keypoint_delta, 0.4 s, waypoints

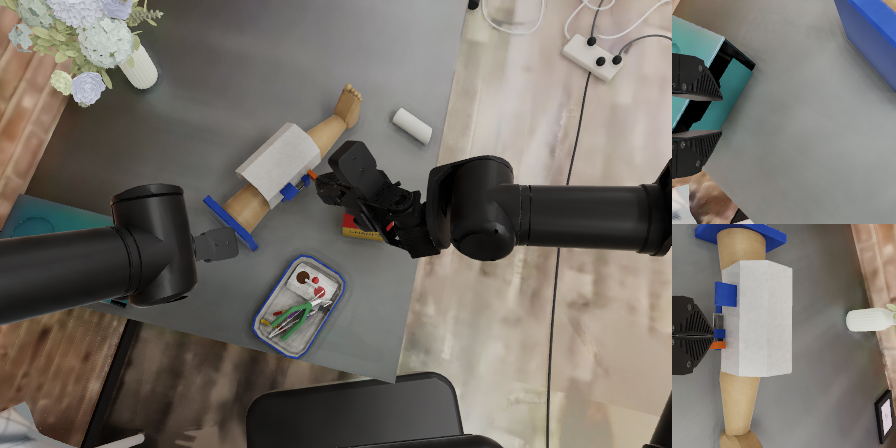R -20 776 313, -52 71 48, 68 0 74, 0. L -332 820 164, -46 88 12, 20 23 -95, 29. Camera 901, 0 96 29, 100 0 0

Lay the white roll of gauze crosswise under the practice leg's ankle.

R601530607482480504481481505 L500500500501501495499499504
